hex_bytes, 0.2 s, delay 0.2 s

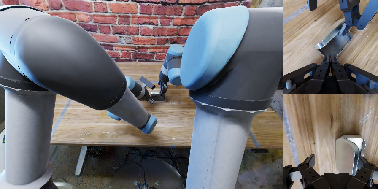R 112 596 611, -17 98 11, -1 11 -99, 85. L 47 617 542, 43 81 39, 67 1 -74, 1. Camera 653, -1 73 69, 100 1 0

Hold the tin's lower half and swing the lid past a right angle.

7FB7807DD800800800000800800800800800800FF5
